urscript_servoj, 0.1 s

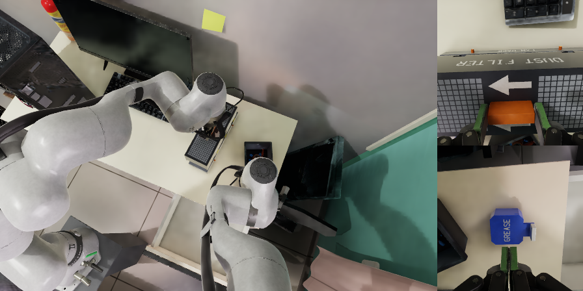R joints 13 7 4 -138 -1 145 107, 473 -156 115, 0 0 -100, -100 -4 0, 0. L joints -6 26 -18 -103 10 127 -118, 603 64 159, 0 1 -100, 100 2 0, 50. Camera 294 -122 1147, 26 13 -96, 47 -88 1
servoj([0.2263, 0.1265, 0.0730, -2.4108, -0.0132, 2.5393, 1.8727]) # right
rq_move(255) # right
servoj([-0.0979, 0.4541, -0.3130, -1.7965, 0.1743, 2.2187, -2.0517]) # left
rq_move(105) # left

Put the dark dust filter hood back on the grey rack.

servoj([-0.0965, 0.4643, -0.3155, -1.7861, 0.1708, 2.2193, -2.0475]) # left
rq_move(223) # left
